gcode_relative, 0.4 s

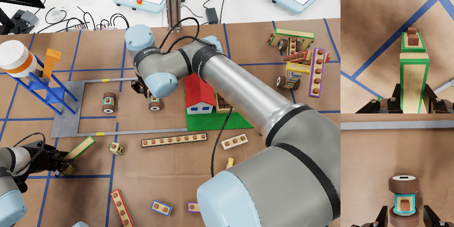R 612 86 75, 0 0 -100, 3 -100 0, 48. L 363 376 89, 25 -24 -94, 70 72 0, 31. Camera 192 -19 828, 41 5 -91, 0 -100 -5

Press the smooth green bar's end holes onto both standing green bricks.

T1 G91 G1 X0.0 Y0.0 Z0.0 A0.0 B0.0 C0.0 S48.3
T2 G91 G1 X0.7 Y0.1 Z4.1 A0.0 B0.0 C0.0 S0.1
